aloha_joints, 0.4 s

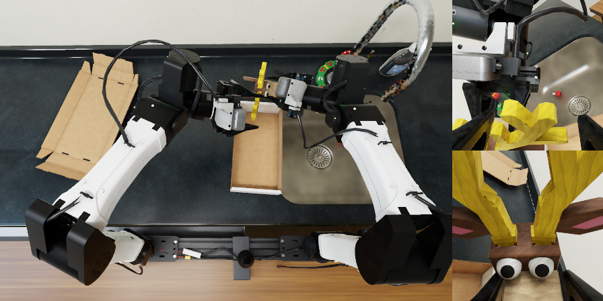R joints 1 91 66 -15 -55 -73, 401 -107 227, 42 83 -37, 81 -16 57, 42. L joints -25 95 76 -15 61 70, 322 -60 274, -1 -96 -27, -77 18 -61, 69. Camera 90 1 780, 26 1 -96, 0 -100 -1
[-0.428, 1.654, 1.322, -0.264, 1.064, 1.230, 0.71, 0.015, 1.581, 1.152, -0.267, -0.968, -1.270, 0.43]

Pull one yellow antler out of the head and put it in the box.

[-0.426, 1.662, 1.327, -0.265, 1.050, 1.225, 0.72, 0.015, 1.581, 1.152, -0.267, -0.967, -1.270, 0.36]
